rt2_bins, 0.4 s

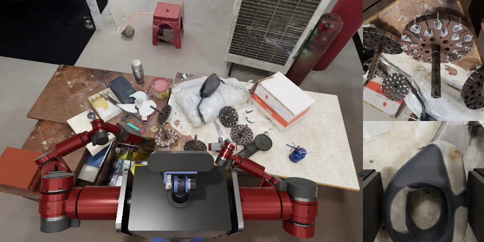R 422 -244 23, 40 1 -92, 4 -100 1, 48. L 403 204 173, 13 -64 -75, 67 62 -42, 77. Camera -141 4 1255, 52 -1 -85, 0 -100 1

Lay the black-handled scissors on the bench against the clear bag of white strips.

0 128 131 129 128 128 124 246 128 128 128 128 128 128 0
